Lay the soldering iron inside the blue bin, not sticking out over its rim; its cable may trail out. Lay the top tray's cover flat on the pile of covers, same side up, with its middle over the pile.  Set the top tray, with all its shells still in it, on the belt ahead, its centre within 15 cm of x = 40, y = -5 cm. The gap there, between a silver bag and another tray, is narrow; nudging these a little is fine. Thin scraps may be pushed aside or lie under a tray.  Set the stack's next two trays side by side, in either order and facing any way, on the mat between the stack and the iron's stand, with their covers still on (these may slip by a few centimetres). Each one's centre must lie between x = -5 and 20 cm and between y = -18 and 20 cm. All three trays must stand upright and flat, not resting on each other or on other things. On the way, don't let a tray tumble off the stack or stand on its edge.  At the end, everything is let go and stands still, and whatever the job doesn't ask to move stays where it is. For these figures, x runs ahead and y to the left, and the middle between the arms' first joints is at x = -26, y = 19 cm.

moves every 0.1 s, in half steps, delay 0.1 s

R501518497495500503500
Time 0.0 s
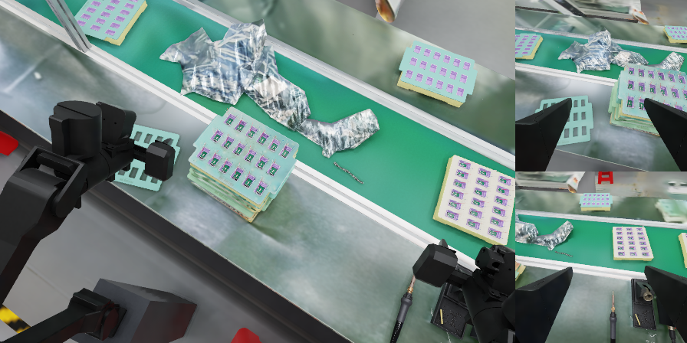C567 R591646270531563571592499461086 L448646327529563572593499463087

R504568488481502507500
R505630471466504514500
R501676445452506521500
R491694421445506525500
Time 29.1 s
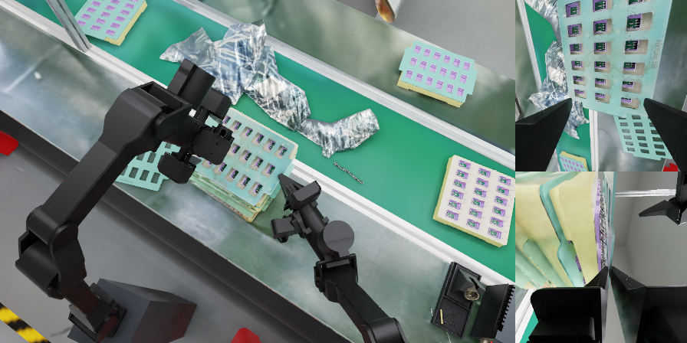C567 R513674318449499586499400499001 L476659330525591532450540424086

R496478490512502493500 L505494490
R494478487514500492500 L507490489
R493478485514500492500 L507490489
R492478486515500493500 L508490486501498502500
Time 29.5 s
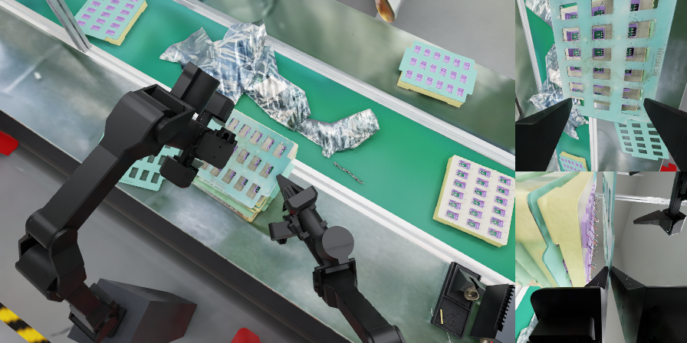C567 R512670316450496586493401491001 L477658328525591532450540424086

R493480488513500494500 L507492489
R494480490512500493500 L507494489
R496482490510500494500 L505494492
R496482490511500495500 L505492492
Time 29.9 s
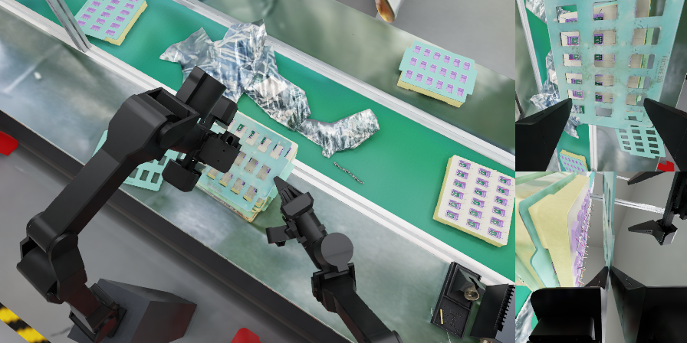C567 R511667313449491585488402482001 L479656325523592533450540423086

R496484490510500496500 L505492492
R497486492508500495500 L503494493
R497488492507500496500 L505494492
R497488495507500496500 L503492493
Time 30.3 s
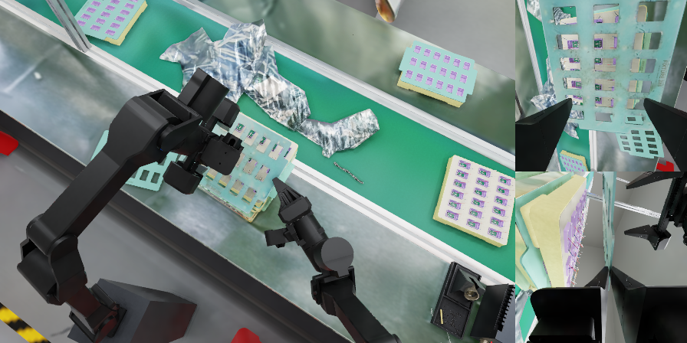C567 R510664312449488585484404477001 L479656324524592532450540423086

R497488495508500497500 L501494494503500501500
R498490497506500499500 L501496497
R500490496505500497500 L502496496
R500492496505500497500 L504496495
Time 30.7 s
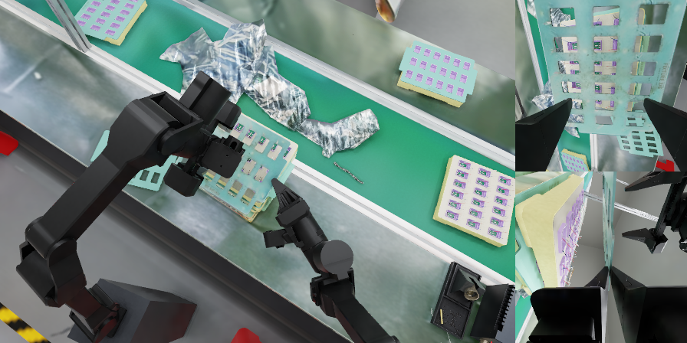C567 R509663311448486584482405473001 L480655323523591533449541424086

R499490494505500497500 L502496496
R499490494505500497500 L502496496
R497490495505500497500 L504494495
R497488495508500497500 L504496495
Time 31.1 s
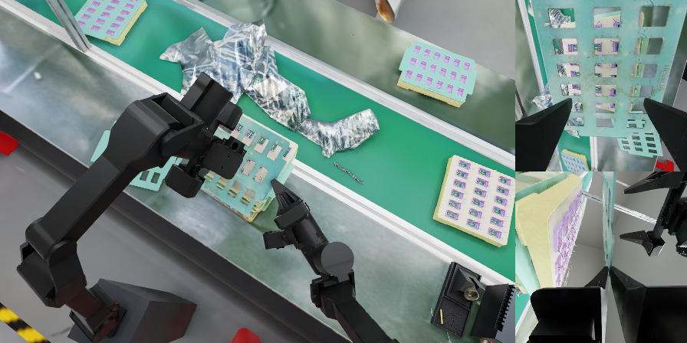C567 R509661310448485584480407470001 L481654322523591533450541424086

R499490494508500497500 L501496494
R499488494508500497500 L501496494
R500494496 L502498496
R501494497
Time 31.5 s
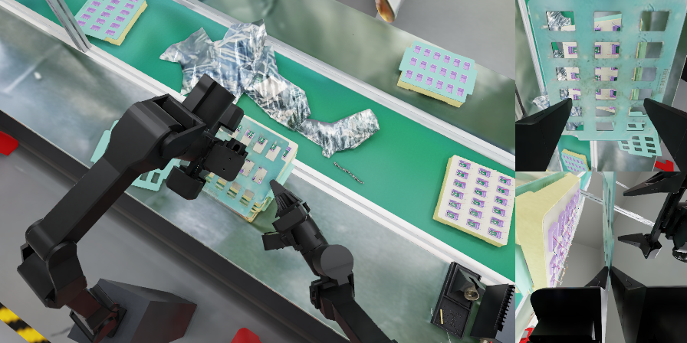C567 R508660309448482583478408467001 L481654321523591533449541424086

R502496499
R500496500
R500496500
hold
L503514508
L507544522
L508554524
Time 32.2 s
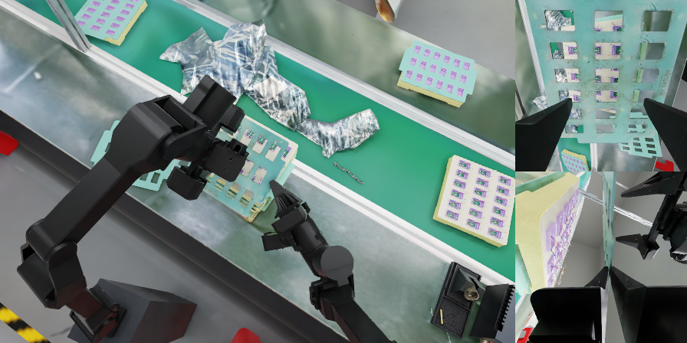C567 R508659309448482583477409466001 L482656322523591534450541424086

L504532514
L501508502
hold
hold
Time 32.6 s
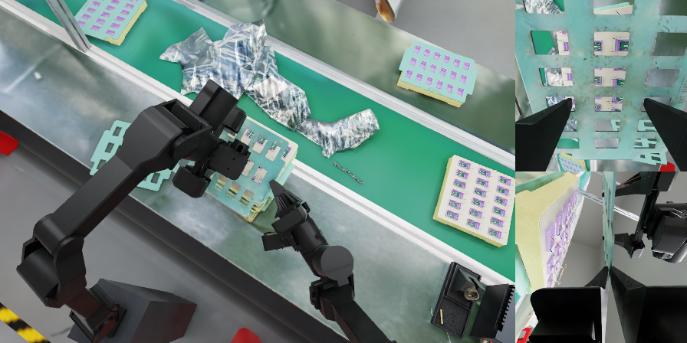C567 R508659309448482583477409466001 L482661324523591534450541424086

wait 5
L498500501500500500478
L498500501500500500478
L501500502502500499490
L502500499500500500492
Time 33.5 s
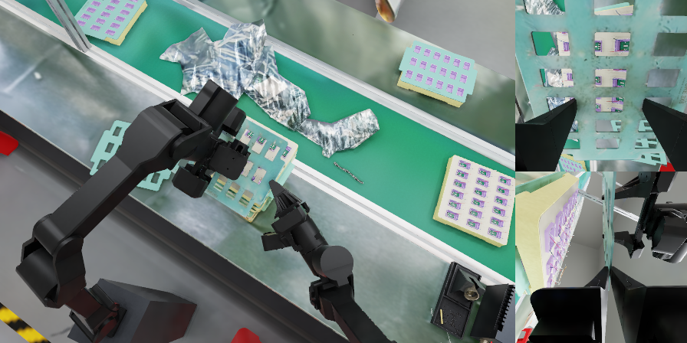C567 R508659308447482583478409465001 L482661324523591534450541424073

L500500500500500500492
L500502500500500500492
R502502499499500498534
R500500500500500500534
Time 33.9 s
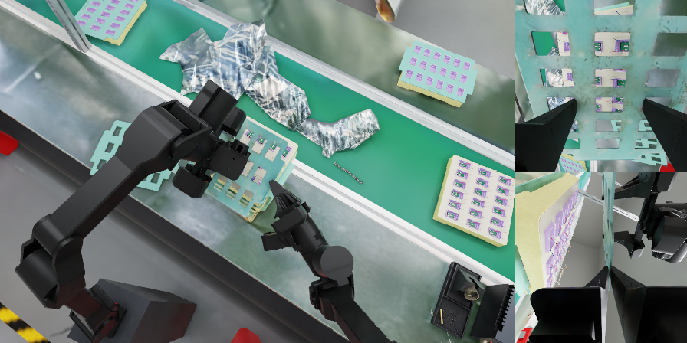C567 R508659308447482583477409466004 L482661324523591534450541424073

R500500500500500500526
R500502500500500500505
hold
hold
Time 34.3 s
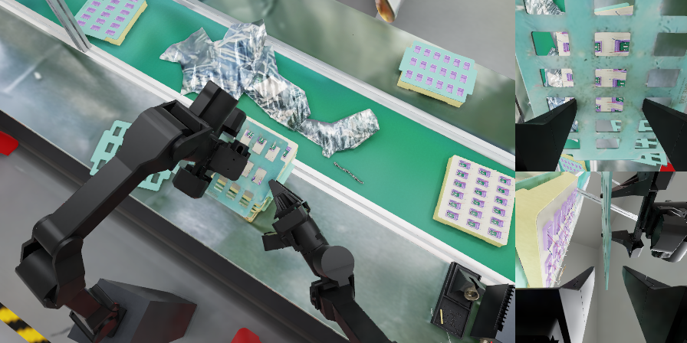C567 R508659308448481583478409465033 L482661324523591534450541424073

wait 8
L488502510498498501490
L455508538496490505490
L413516569492482510490
L374524589488476515490
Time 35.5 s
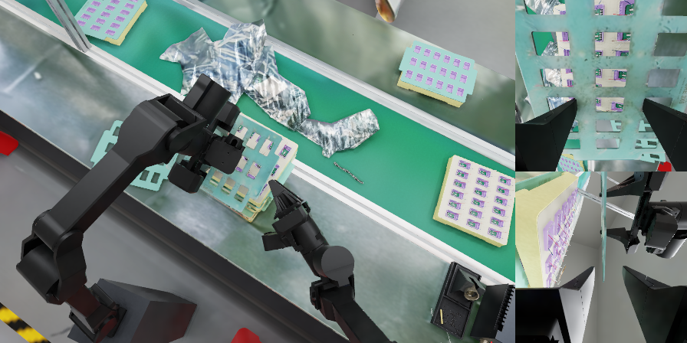C567 R508659308448481583478409465033 L477662329520592533453539421072

L348528588485474514490
L335530575483474511490
L340528558482474509490
L368524538484480505490
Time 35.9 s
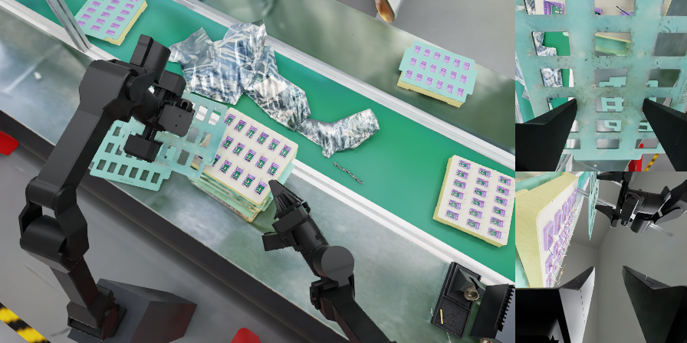C567 R508659308448481583478409465033 L446668346506596526465526410072

L417514519490488504490
L467504507
hold
hold
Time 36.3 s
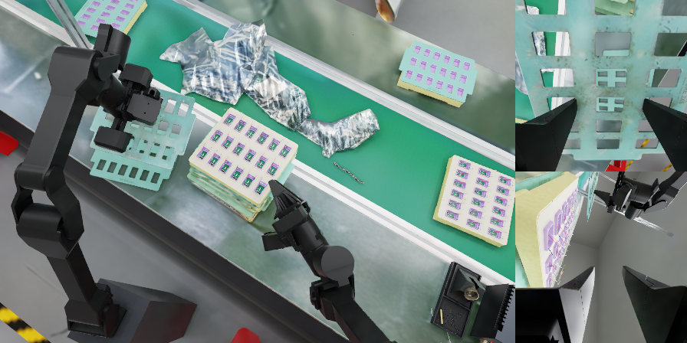C567 R508659308448481583478409465033 L431670350502598521472520406072

hold
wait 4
L463554509489498502490
L386656510465494505490
L363686496457494503490
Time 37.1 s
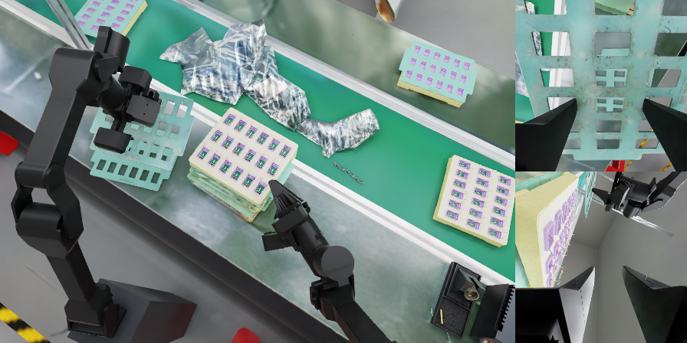C567 R508659308448481583478409465033 L430673350502598519473519406072

L423610490474496500490
L486524497
L507494503
hold
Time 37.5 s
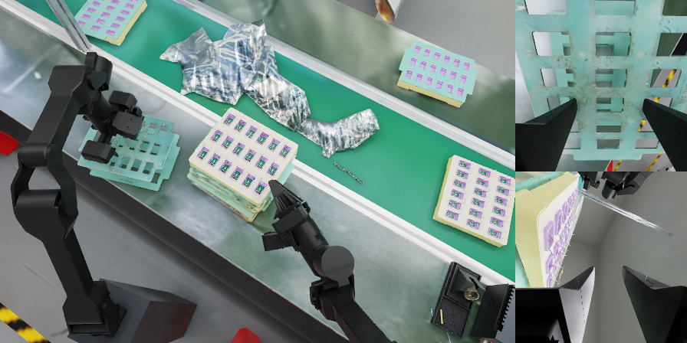C567 R508659308448481583478409465033 L413697350501600500475500403072

hold
hold
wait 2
R505504504484502505496 L502508499
R507508507471502511500 L500518500
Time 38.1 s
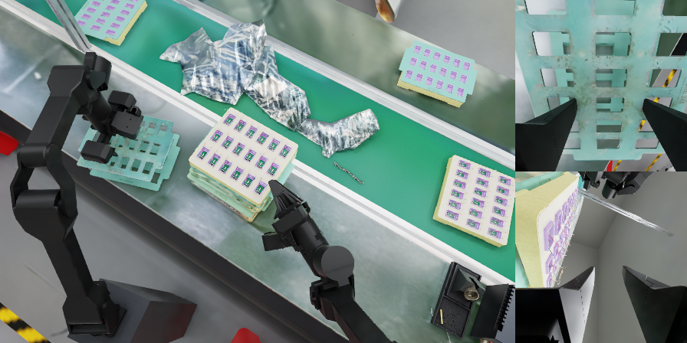C567 R508659309448482583478408467033 L412697350501600500476500403072

R509508511466504514492 L500520500
R511506510467506516500 L500520500
R511508510467506516491 L501520502
R508510509466506514500 L499520503
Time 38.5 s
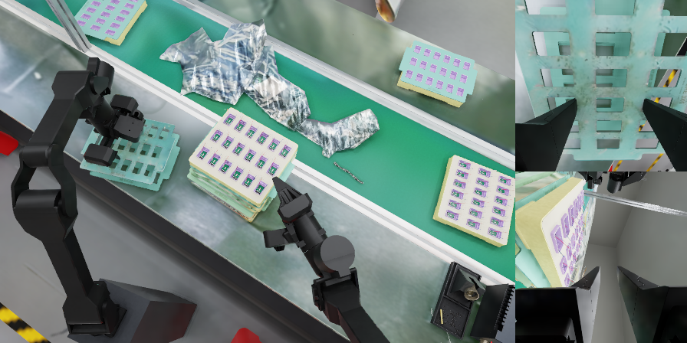C567 R510661310452497587486402489021 L412701349501600500475500403072

R510508508466508514492 L498522501
R511508510466510514500 L500522500
R511508510469510515493 L500522500
R511506510469512515500 L500522500
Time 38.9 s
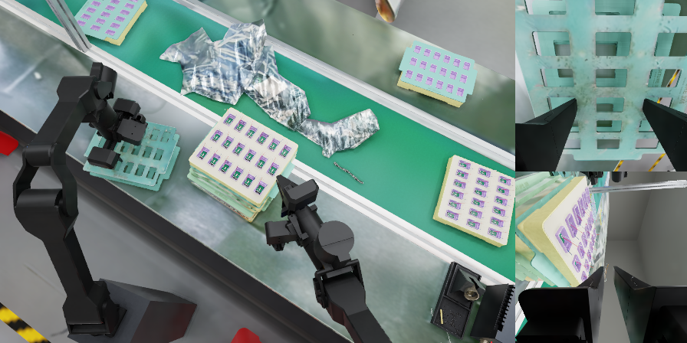C567 R512664312456514589496401514010 L412705350501600500475500403072

R511508510468512513500 L500520500
R511506510468514513500 L498522501
R510508508468514513494 L498522501
R511510510470516512494 L500522500
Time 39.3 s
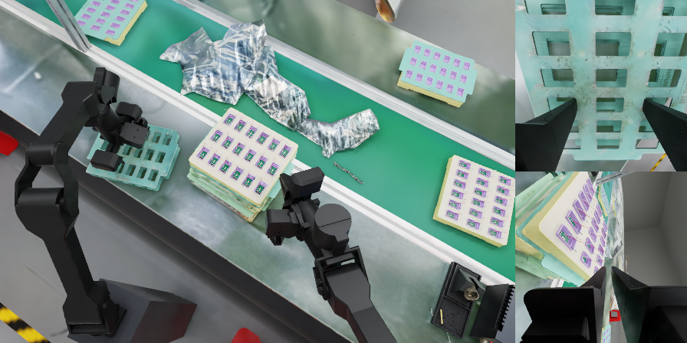C567 R514666314462531587506407536003 L412710350501600500475500403072

R506506506483510506500 L500512500
R505504504484508508500 L500512500
R506506506479510508500 L500512500
R506504506481510507500 L500512500
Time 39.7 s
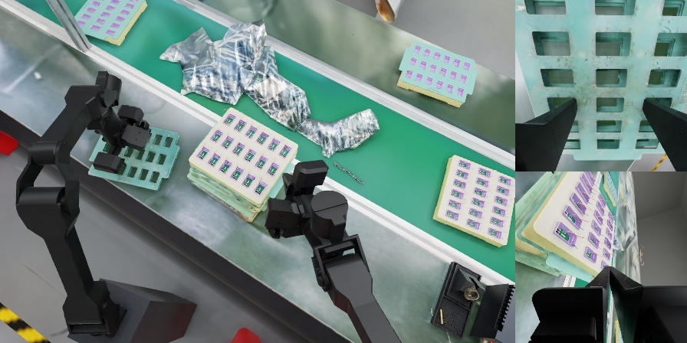C567 R516667315467540585513412546000 L412712350501600500475500403072

R506508506481512507500 L498510501
R507508507478514507500 L500506500
R506504506481512507500 L500506500
R508506505484512505500
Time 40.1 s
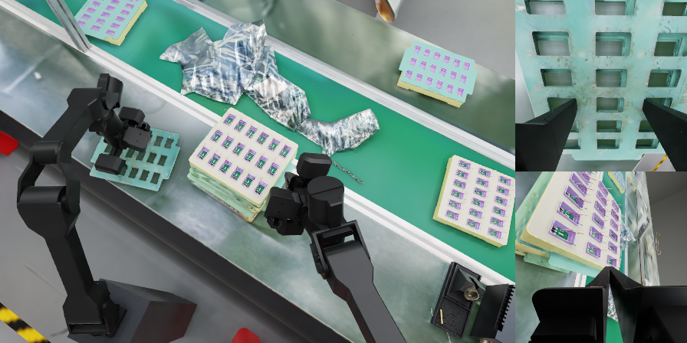C567 R518669316473553580524423559000 L412714350501600500475500403072

R505506504484512505500
R505504504484512505500
R505504504486508504500
R503504505488508503500 L500500500500500500514
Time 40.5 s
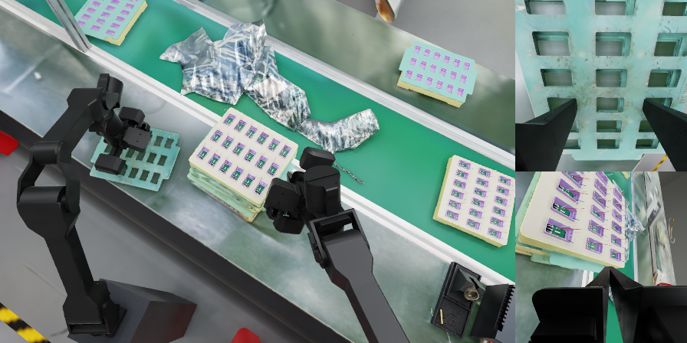C567 R519670317477561576531430565000 L412714350501600500475500403072

R505504504486510504500 L499502498500500500511
R505504504486512504500 L500500500500500500508
R505504504488512503500
R506504506487512501500
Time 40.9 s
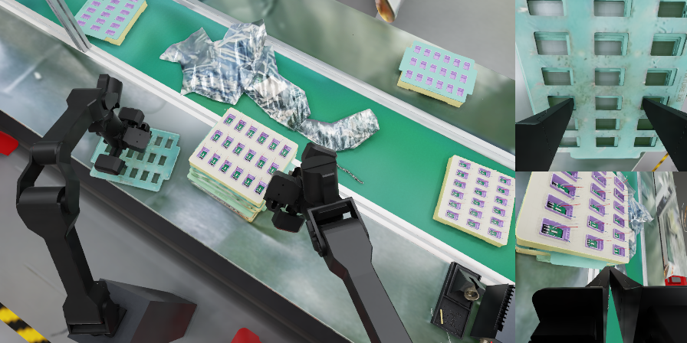C567 R520671318481567572537438569000 L412714350501600500476500403082

R506506506485512502500
R505504504485512502500
R505504504488512503500
R504502502492506503500
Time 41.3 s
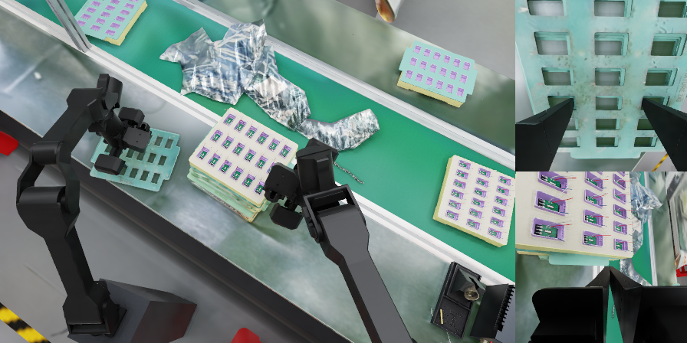C567 R521672318486574566544445571000 L412714350501600500476500403082

hold
hold
hold
hold
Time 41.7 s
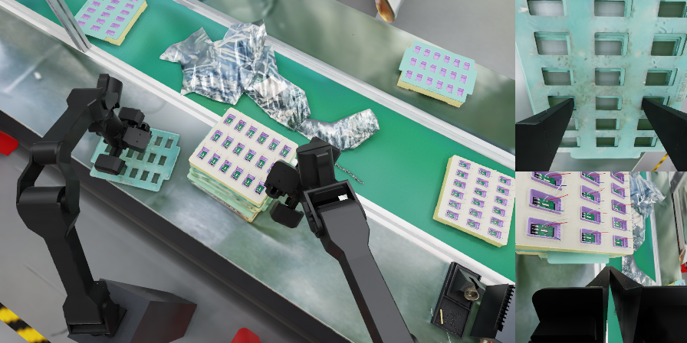C567 R522672319487575564546447571000 L412714350501600500476500403082

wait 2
L500474493
L500450488
L527424483508496497500
L554412473513492494500
L580416469519482488500
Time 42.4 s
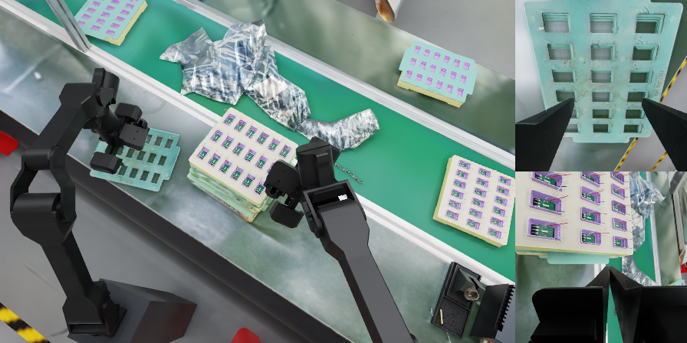C567 R522672319487575564546447571000 L415704347502600503477503403082

L589428465521474484500
L592434462522470482500
L594434462519472478500
L594432462517474475500
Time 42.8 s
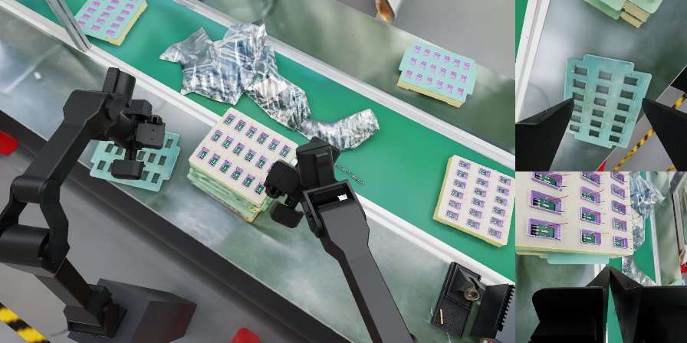C567 R522672319487575564546447571000 L433689340510598518495518402082

L592432462516474473500
L592432462514476470500
L592432462513478468500
L592430462511480465500
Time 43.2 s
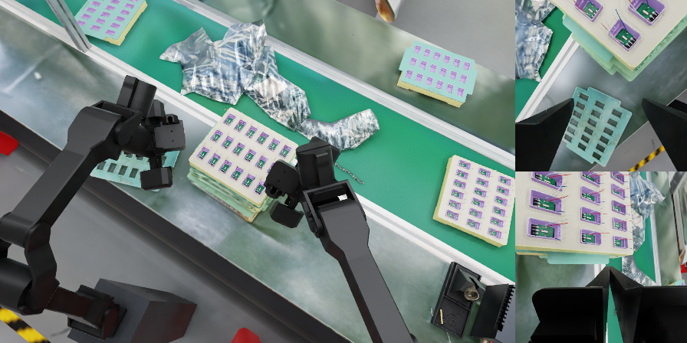C567 R522672319487575564546447571000 L452676332524592531516527405082

L593430463508480464500
L556456477502488477500
L518484491500496493500
hold
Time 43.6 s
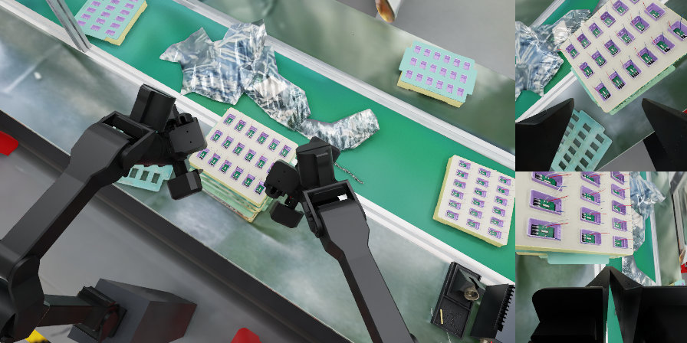C567 R522672319487575564546447571000 L466666327536585538532527409082

hold
hold
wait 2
L501500502501498497500
L505502504502494492500
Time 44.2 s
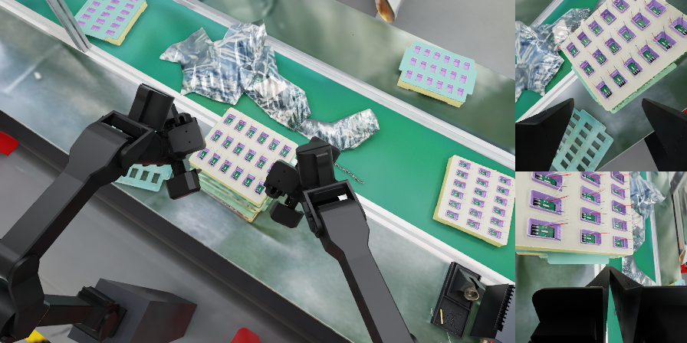C567 R522672319487575564546447571000 L466666327536585538531527409082

L507506507502488485500
L508508509503480475500
L509510511503476467500
L511510510503474463500
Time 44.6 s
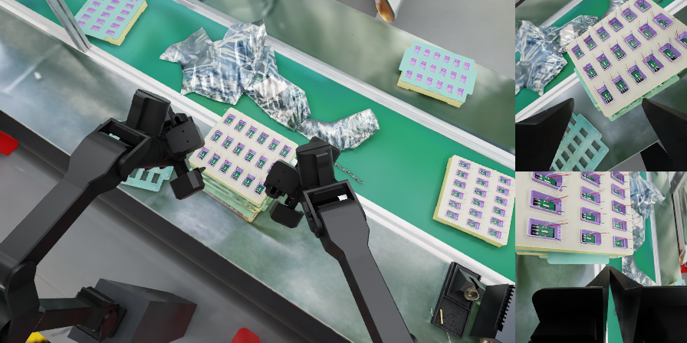C567 R522672319487575564546447571000 L467667328542580543544524413082

L510510508501474460500
L508508505498474456500
L507508500498476456500
L504508495498480456500
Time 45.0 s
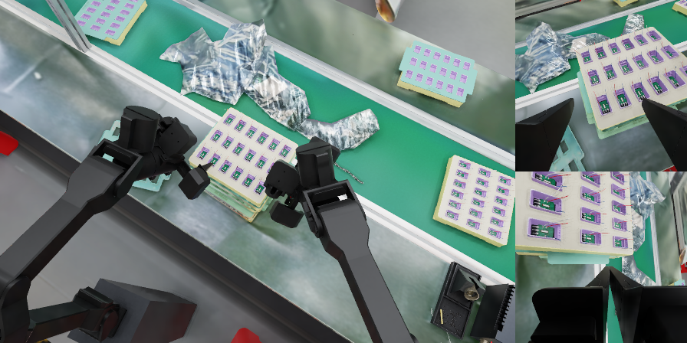C567 R522672319487575564546447571000 L469669329553568551562511422082

L502504492500482458500
L501504490498486463500
L500502488497490469500
L498502489498492478500
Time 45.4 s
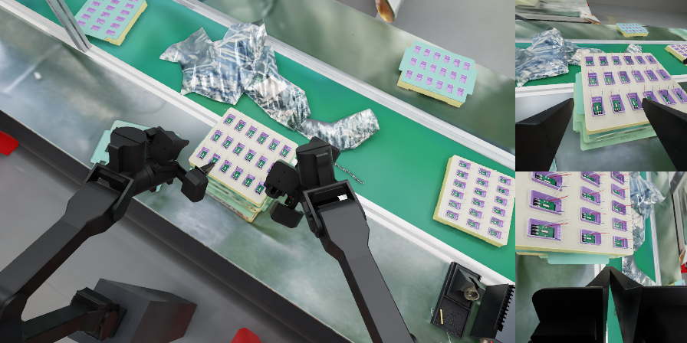C567 R522672319487575564546447571000 L469670328563551559573489432082

L499500494499496487500
hold
hold
hold
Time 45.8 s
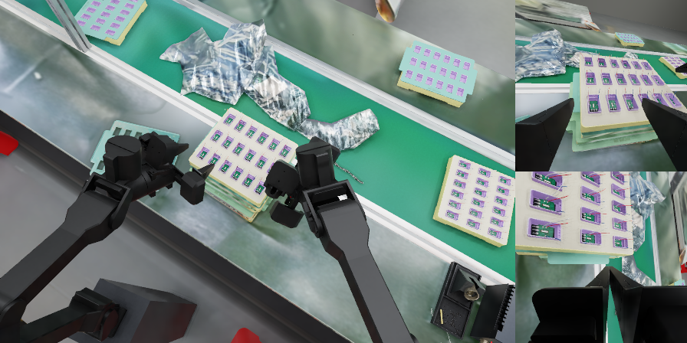C567 R522672319487575564546447571000 L469670327565546560573482434082

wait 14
R496510505 L503512501
R494524509 L506520501
R495518508 L506516501
R495518508 L505514504
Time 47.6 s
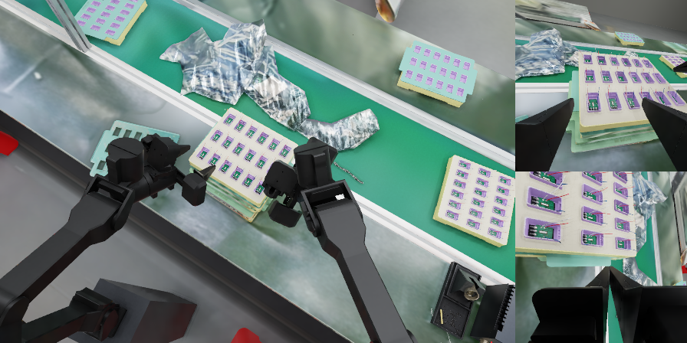C567 R521675320486575564546447572000 L470673327566546560573483434082

R492520510 L505518504
R493518507 L504516502
R495518508 L506516501
R494518509 L507516503
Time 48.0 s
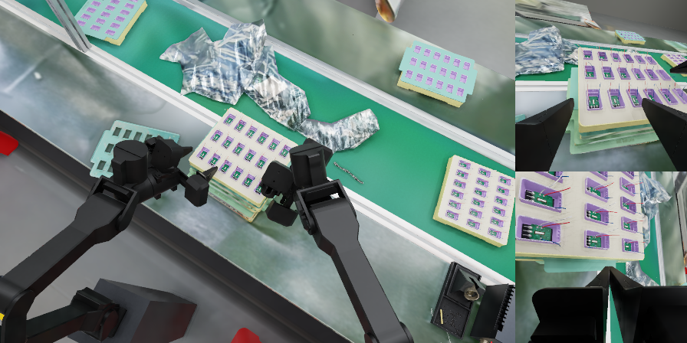C567 R519678321486575564545447572000 L471676327566546560573483434082

R495518508 L504516502
R494510506 L506508499
R490500506 L508500495
R487498506 L508498495
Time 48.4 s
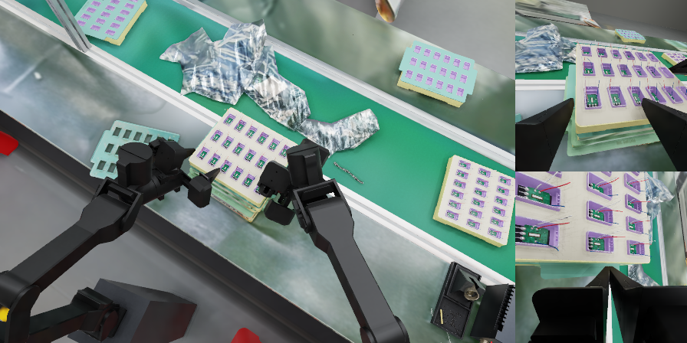C567 R518681322486576564545447572000 L472678327565546560573483434082

R487496501501498502500 L508500495
R484498501 L510498494501504497500
R479498501502496503500 L512496493501506497500
R481496500 L510498494
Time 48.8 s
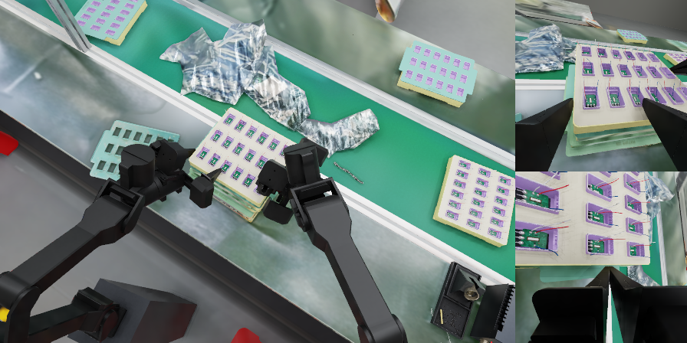C567 R518681323488576564546447571000 L472678327564546561574483435083

R476488499504494502500 L514492492501506497500
R468482499505492504500 L518484491502508496500
R473468498503492505500 L515472490501506497500
R476458499503494505500 L514460492501506497500
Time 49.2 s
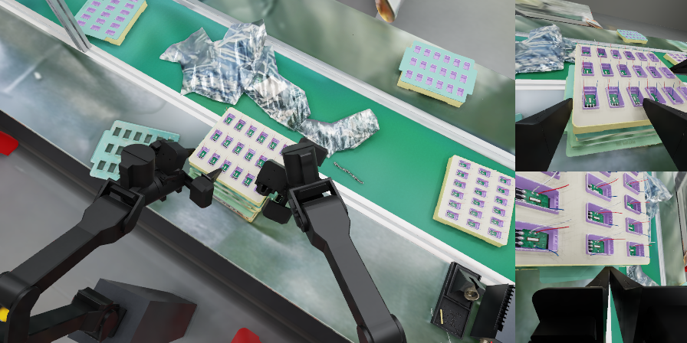C567 R518680323488575565546446571000 L472677327564546562574484435084

R477470498502494503500 L515468490501508497500
R477484498502494503500 L514484492502506496500
R477492498502494503500 L514494492501506497500
R476492496502494503500 L514492492501506497500
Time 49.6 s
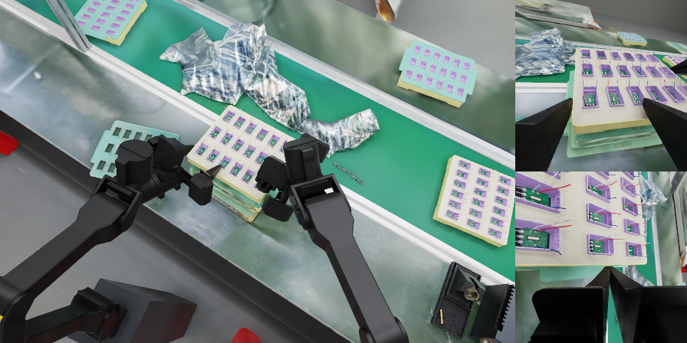C567 R518676323488575565546446571000 L472674327564546562574483435084

R477492498502494503500 L514490492501506497500
R475494497500494504500 L514494492501508497500
R477490498502494503500 L512492493501506497500
R477492498502494503500 L514492492501506497500
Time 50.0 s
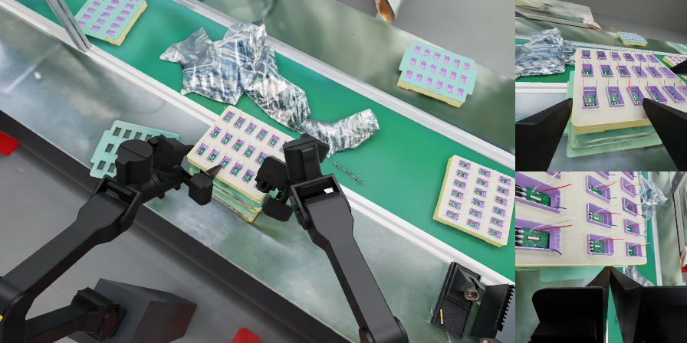C567 R518676323488575565546446571000 L472674328564546562574483435084

R477492498502494503500 L514492492503506498500
R476490499503494505500 L512494493502506499500
R477492498502494503500 L514494492501508497500
R489492497502494503500 L525492491501508497500
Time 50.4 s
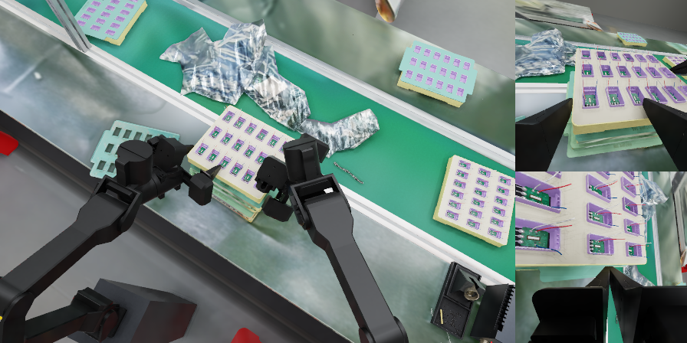C567 R518677323488575565546446571000 L472674328564546562575483435084

R501492497502494503500 L539492490501506497500
R508492497502494503500 L545492488501506497500
R505492497502494503500 L542492488501506497500
R504494495502494503500 L540492489501508497500
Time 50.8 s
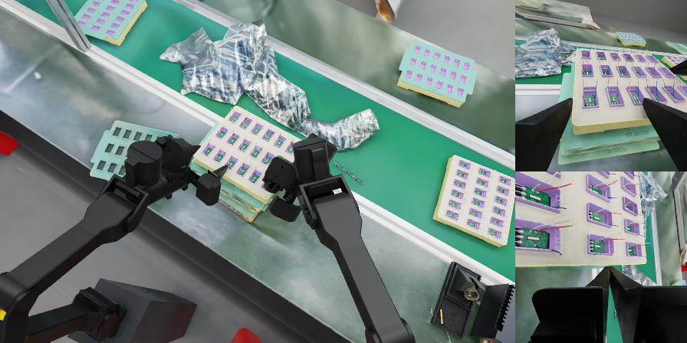C567 R522677323488575565546446571000 L477674327564546562575483435084

R505494497 L543492490502508496500
R506490499502494503500 L541492491502506496500
R506492499 L543492490500506496500
R505492497 L543492490501508497500
